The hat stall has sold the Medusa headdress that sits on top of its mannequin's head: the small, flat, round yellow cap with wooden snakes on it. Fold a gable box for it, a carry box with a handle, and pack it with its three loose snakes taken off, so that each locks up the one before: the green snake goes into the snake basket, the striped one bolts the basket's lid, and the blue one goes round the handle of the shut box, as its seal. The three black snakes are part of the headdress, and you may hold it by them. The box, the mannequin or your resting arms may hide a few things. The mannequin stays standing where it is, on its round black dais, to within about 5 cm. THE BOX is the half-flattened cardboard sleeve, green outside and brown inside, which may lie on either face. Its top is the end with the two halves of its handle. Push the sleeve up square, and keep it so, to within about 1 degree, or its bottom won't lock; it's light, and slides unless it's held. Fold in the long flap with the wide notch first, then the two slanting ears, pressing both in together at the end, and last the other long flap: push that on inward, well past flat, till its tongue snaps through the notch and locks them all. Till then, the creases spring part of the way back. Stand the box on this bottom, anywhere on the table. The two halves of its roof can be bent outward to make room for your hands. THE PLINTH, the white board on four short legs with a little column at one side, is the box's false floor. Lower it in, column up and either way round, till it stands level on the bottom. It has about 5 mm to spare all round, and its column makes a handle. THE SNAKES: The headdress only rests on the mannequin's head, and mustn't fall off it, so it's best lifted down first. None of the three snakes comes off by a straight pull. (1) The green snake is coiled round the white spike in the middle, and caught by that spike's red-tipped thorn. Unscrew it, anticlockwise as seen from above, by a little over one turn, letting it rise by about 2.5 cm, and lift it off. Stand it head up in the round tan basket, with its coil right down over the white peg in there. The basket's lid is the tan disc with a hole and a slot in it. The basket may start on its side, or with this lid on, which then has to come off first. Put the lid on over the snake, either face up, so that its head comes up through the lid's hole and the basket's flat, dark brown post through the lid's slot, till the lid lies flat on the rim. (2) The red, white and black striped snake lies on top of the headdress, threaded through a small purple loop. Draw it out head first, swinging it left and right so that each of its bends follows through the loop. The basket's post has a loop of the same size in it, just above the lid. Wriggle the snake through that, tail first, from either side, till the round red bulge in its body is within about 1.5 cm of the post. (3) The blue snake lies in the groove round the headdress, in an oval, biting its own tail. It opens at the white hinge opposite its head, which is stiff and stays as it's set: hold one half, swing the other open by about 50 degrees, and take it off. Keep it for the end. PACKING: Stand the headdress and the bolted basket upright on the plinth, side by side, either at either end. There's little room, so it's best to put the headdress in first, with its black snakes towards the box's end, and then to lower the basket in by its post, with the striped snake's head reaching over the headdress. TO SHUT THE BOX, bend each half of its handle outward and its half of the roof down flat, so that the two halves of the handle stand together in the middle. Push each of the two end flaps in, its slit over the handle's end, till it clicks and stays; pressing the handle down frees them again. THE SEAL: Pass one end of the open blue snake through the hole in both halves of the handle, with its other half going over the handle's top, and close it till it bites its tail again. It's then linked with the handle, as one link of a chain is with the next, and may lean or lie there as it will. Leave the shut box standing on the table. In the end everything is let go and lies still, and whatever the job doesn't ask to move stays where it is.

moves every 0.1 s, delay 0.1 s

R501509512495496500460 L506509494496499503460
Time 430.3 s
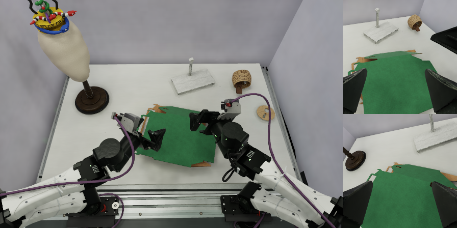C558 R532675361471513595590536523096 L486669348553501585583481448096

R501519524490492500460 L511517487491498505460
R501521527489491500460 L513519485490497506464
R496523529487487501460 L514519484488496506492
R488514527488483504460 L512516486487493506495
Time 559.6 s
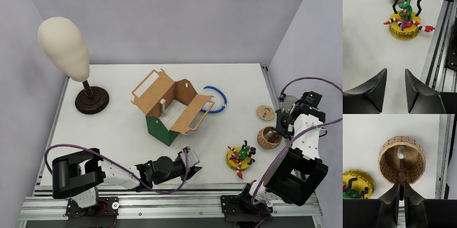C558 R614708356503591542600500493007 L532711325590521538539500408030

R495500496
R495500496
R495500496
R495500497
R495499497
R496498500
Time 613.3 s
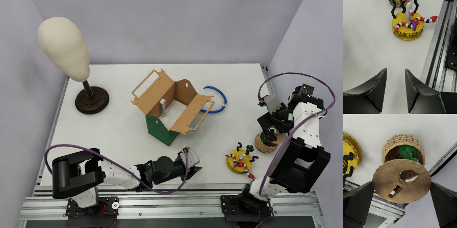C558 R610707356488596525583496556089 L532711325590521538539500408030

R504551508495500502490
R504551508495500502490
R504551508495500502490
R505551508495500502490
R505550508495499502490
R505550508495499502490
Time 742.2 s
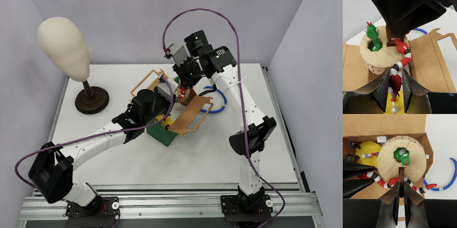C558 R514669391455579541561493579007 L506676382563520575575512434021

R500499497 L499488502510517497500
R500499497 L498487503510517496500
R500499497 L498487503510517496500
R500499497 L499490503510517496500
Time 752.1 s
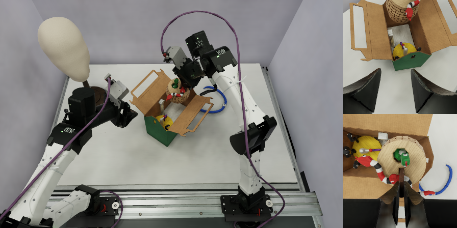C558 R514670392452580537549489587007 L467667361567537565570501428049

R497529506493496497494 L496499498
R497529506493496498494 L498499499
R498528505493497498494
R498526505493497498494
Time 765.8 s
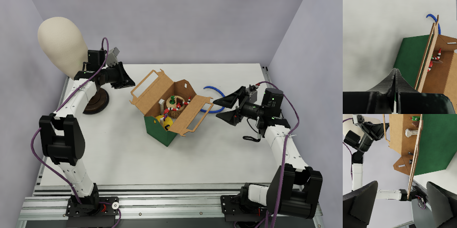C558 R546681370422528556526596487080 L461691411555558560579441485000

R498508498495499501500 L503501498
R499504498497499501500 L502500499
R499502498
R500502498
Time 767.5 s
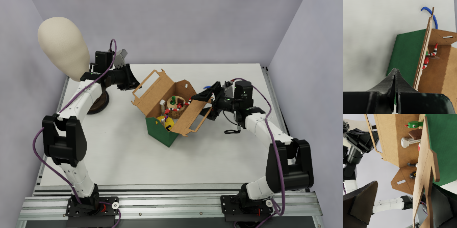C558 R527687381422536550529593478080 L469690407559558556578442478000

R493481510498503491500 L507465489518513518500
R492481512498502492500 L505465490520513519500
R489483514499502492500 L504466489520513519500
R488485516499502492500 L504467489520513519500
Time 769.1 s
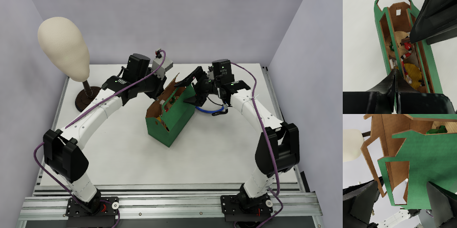C558 R512682390429554545544584468080 L496678388560560554568497427000

R518477497504503500500 L471469485500489503500
R523470492505502500500 L462461481500488504500
R528465489506502500500 L459457480500488504500
R526468488506501500500 L461463482499489505500
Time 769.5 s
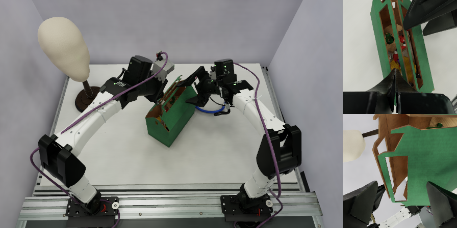C558 R515680388430555545544583467080 L494674382556563554571498430000

R529482499507498499460 L480468481496487506540
R532496510508495498460 L501475481493485508540
R536507519508493497460 L515481480490484510540
R538513525508492496460 L514506486489487511540
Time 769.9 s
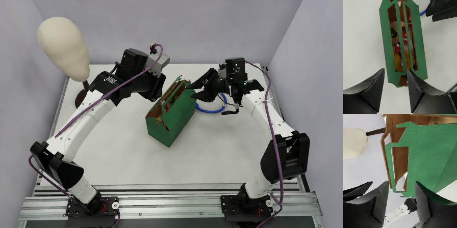C558 R523676388430553547544584470040 L492662378551564558576498435039

R536514526509490496462 L497531493487488512540
R533509524510489496479 L482542498488489513536
R531508526512488496500 L480540503490490511514
R529508528512488496500 L484539507492493510507
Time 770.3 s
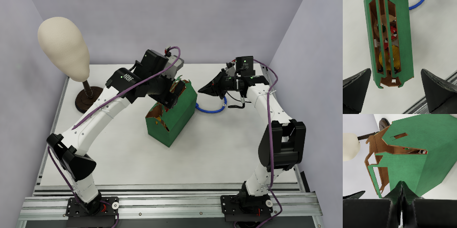C558 R534684395429555544549583474000 L499667374544573552579497438086

R527509528512488497500 L487538508493494509500
R509509529511489497500 L487527508495494508500
R494507528511489497500 L488515508498494505500
R481502528511490497500 L488504508501495503500
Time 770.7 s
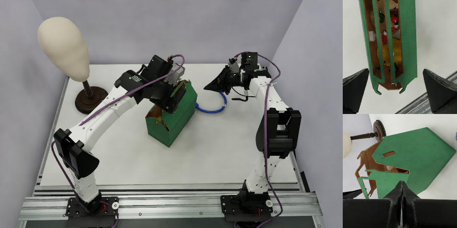C558 R540691404427555542553583484000 L498677374538580546580497440090

R483496520509491498500 L488500507502495503500
R481494516508493499500 L488499507502495503500
R484492514507495499500 L488498507502495503500
R486492514507496499500 L488498507502495503500
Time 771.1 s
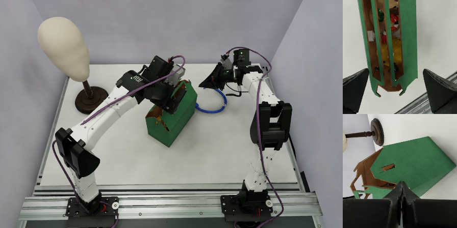C558 R535694410425554538556583492000 L498678374538580546580497440090

R486493515507496499500 L488498507502495503500
R488494513506497499500 L488498507502495503500
R491494513506498499500 L488498507502495503500
R493494512506499499500 L489498506502495502500
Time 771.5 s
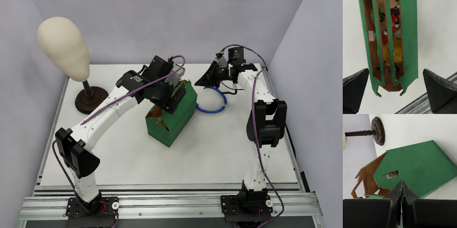C558 R530694413424553537556583495000 L497678374537580547580498440090

R494493513506499499500 L491498505501496502500
R494492514506499498500 L495498502
R494492514506499498500 L497498500
R496493511506500498500 L498498499
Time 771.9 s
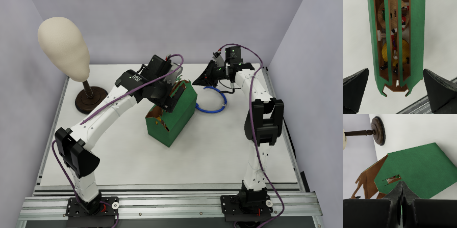C558 R528694414423553536556583497000 L495678376534580549582500443090

R499494507505500498500 L498498499
R501494506504500498500 L498498499
R502494507504501498500 L498498499
R502494507504501498500 L498498499
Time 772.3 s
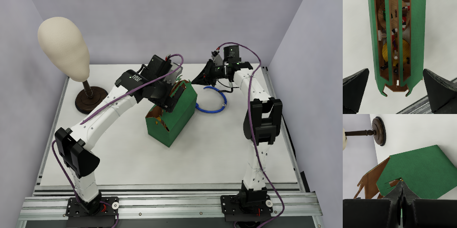C558 R527694415423553536556583498000 L495678376534580549582500443090

R503494507504501498500 L499498499
R502494507504501499500 L499498499
R502494507504500499500 L500498500
R502494507504500499500
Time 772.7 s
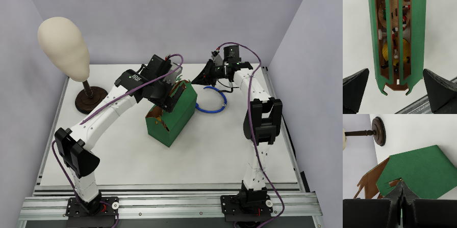C558 R527694415423553536556583498000 L495678376534580549582500443090

R502494507504501499500
R502494507504501499500
R502493507504501499500
R502493507504500499500
R502493507504500499500
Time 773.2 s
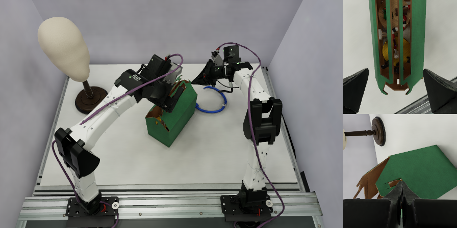C558 R527695415423553536556583498000 L495678376534580549583500444090

R502493507504501499500
R502493506504500499500
R502493506504501499500
R502493506504501499500
R502493506504500499500
R502493506504500499500
R502493506504501499500
R502493506504501499500
R502493506504500499500
R502493506504500499500
R502493506504501499500
R502493506504500499500 L501508500500500500495
R502493506504500499500 L503517501499499500495
R502493506504501499500 L504525501499498500500
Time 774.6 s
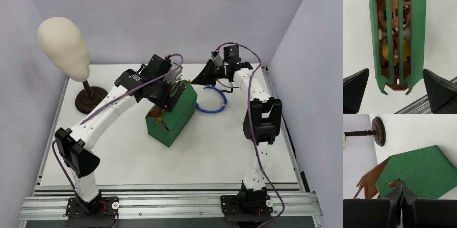C558 R527695415423553536556583498000 L495678376533581549583500444087

R502493506504501499500 L505531501499497500500
R502493506504501499500 L506525501500498499473
R502493506504500499500 L506516502502498498473
R502493506504500499500 L506510503503499497460
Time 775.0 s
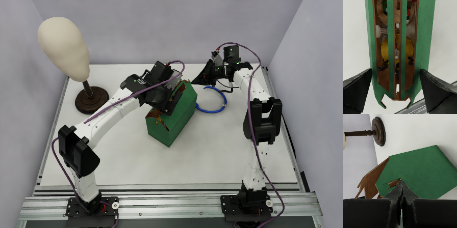C558 R527695415423553536556583498000 L494687376529583547584500446069

R502493506504500499500 L506510502503500497477
R502493506504500499500 L506512501503501497468
R502494506504501499500 L506510500503501497482
R502495505503501499500 L505508499503501497488
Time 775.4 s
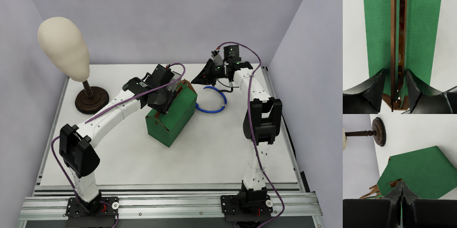C558 R527694416423552536556583499000 L495692377529583547585501447029

R502497504503501499500 L504504499503501497488
R502497504503500499500 L504504498503501497489
R502497503 L503505497503501498492
R502497503 L502504497503501498495
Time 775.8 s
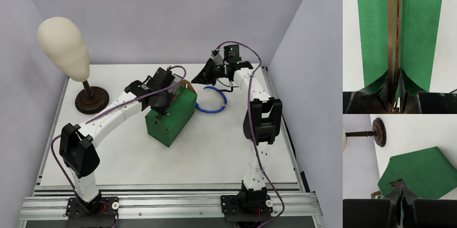C558 R527694416423552537556583499000 L496695377529583547585500447013

R502497504 L501503497503501498500
R502497503 L501501498502501498500
R502497503 L500499498502501499500
R502497503 L501497497502502499500
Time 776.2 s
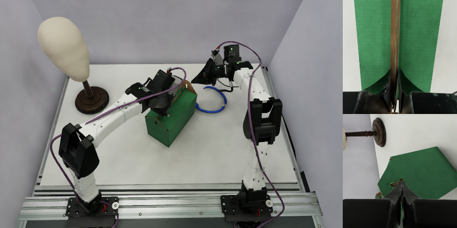C558 R527694416423552537556583499000 L496696377530583548585500447008

R502497503 L501497497502502499500
R502497503 L501497497502502499500
R502497503 L501497497502502499500
R502497503 L501497497502502499500
R502497503 L501497497
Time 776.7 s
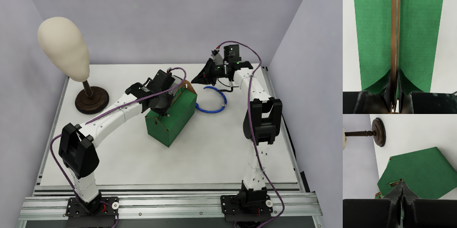C558 R527694416423553537556583500000 L496696377530583548585500447008

R502497503 L500497498
R501497503 L499498498
R500497502 L499498498
L500498498
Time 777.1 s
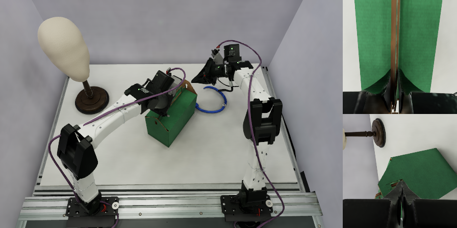C558 R527693416423552537557582501000 L496696377531582549585499447008

L499498498
L499498498
L499498498
L499498498501501500518
L499498498501501500518
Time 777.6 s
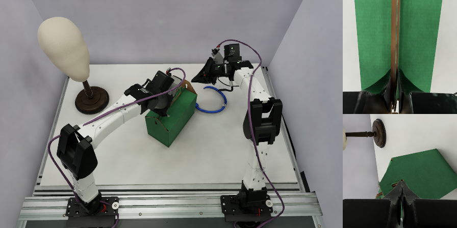C558 R527693417423552538557582502000 L496696377531582549585499447010

L500498499501501500514
L501497500
L501498501
L501498501
L501498501
L499483498502501498500
L496469495504501496500
L495460493505501495500
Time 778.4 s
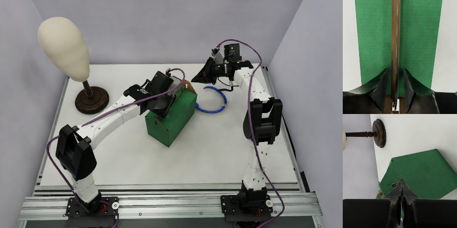C558 R527693417423552538557582502000 L495696376531581549585499447025

L491452487506502494500
L488451483507502493500
L488458483506502494500
L484472474506502494500
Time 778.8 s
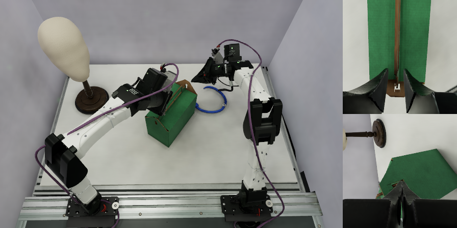C558 R527693417423552538557582502000 L493683373537575555584498446025

L479489466505501495500
L479503465504501497500
L482507469507501495500
L488507473511501492500
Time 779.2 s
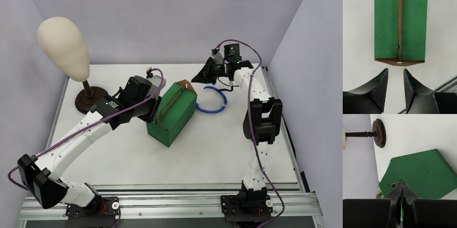C558 R527693417423552538557582501000 L484678363540570559584497446025

L492511479510500492500
L498520490510499492500
L506525503511499492500
L510532508509498493500
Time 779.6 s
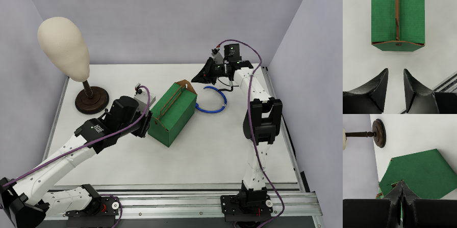C558 R527693417423552538557582501000 L479683354545562564583497444025

R498500494 L514522515506499495500
R496501488 L520502523506499494500
R494501483 L523489529506499494500
R493501477499499500500 L523492530503499496500
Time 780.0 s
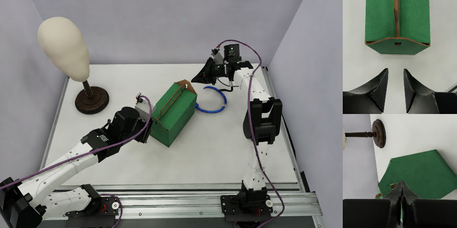C558 R527695416424552538557582501000 L481692355547558567583498444025

R490491477 L521490529502499497500
R488483479504498501500 L519484527503499496500
R489481481504499501500 L516483525503499496500
R492485485503500501500 L512486519503499497500
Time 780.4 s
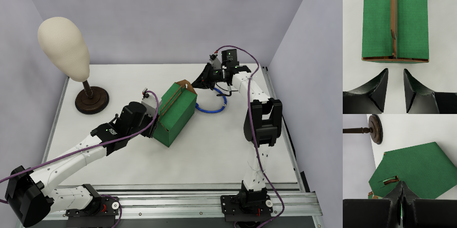C558 R525697412423553536557582500000 L486692361547557567583497444025

R494488487 L510489518
R494491487 L509491517
R493492485 L510490518
R492491483 L511490518
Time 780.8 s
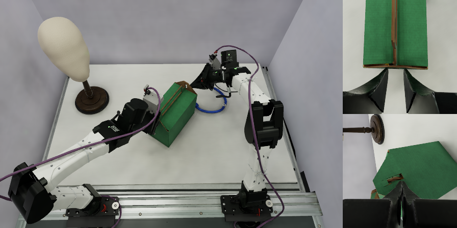C558 R524696411424553537557582500000 L487691363547556568583497445025

R491490482 L510490518
R491490483 L509491516
R492490484 L507492514
R493491484 L506493512
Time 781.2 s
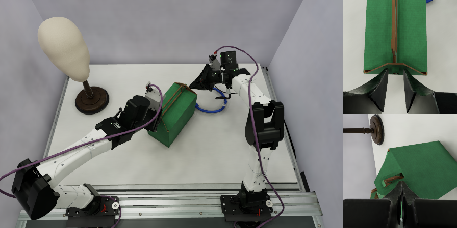C558 R524696410424553538558582501000 L489690365547556568583497445025

R493492485 L505493511
R494492485 L505493511
R494492485 L505493511
R493492485 L505493511
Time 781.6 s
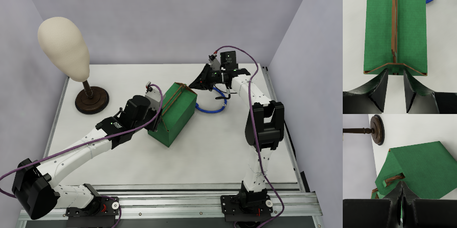C558 R523695410424553539557582501000 L489690365547556568583497445025

R493492485 L505493511
R494492485 L505494510
R494492485 L504496506
R494492485 L503498502
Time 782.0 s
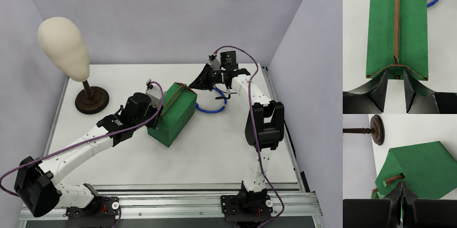C558 R523695410424553539557582501000 L489688368546555569584497446025

R493492485 L502499500
R494492485 L502499500
R494492486 L502499500
R494494487 L502499500
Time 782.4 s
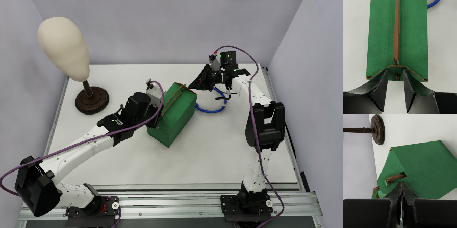C558 R523695409424552539557582502000 L490688368546555569584498446025

R496496488 L502499500
R496497489 L502499500
R496497489 L502499500
R496497489 L502499500
R496497489 L502499500
R496497489 L502499500
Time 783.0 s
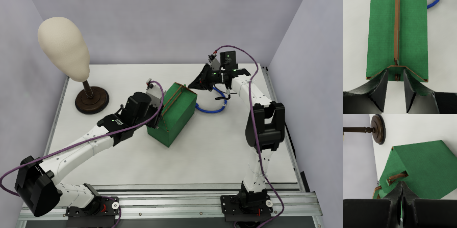C558 R523694409424552539557582502000 L490688368547555569584497446025

R496497489
R496496490
R497497492
R497499494
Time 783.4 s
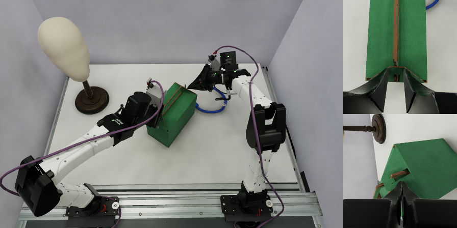C558 R522693407424552539557582502000 L490688368547555569584497445025

R499502496
R499503497
R499503497
R509504509499499499500 L497502495
R518504520 L495503489
